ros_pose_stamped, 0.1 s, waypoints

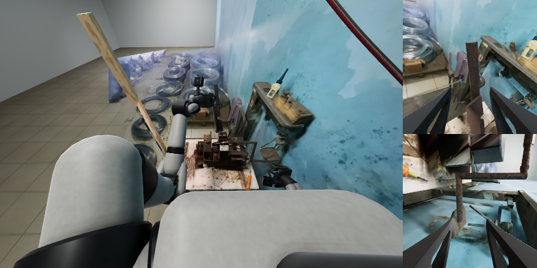R 378 -315 135, 90 17 -41, 42 -2 91, 50. L 655 11 407, 78 -57 -25, -51 -81 28, 56. Base. Camera 62 61 741, 69 0 -72, -1 -100 -1
right_pose: {position: {x: 0.3783, y: -0.3150, z: 0.1345}, orientation: {x: 0.569, y: 0.618, z: 0.435, w: 0.326}}
right_gripper: {position: 0.0496}
left_pose: {position: {x: 0.6547, y: 0.0112, z: 0.4069}, orientation: {x: 0.779, y: -0.135, z: 0.548, w: 0.273}}
left_gripper: {position: 0.0561}
base: {forward: 0.0000, left: 0.0000, turn_left: 0.000}

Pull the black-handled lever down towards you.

right_pose: {position: {x: 0.3792, y: -0.3145, z: 0.1355}, orientation: {x: 0.571, y: 0.613, z: 0.437, w: 0.328}}
right_gripper: {position: 0.0501}
left_pose: {position: {x: 0.6611, y: 0.0082, z: 0.4142}, orientation: {x: 0.771, y: -0.135, z: 0.554, w: 0.284}}
left_gripper: {position: 0.0574}
base: {forward: -0.0002, left: 0.0003, turn_left: 0.000}
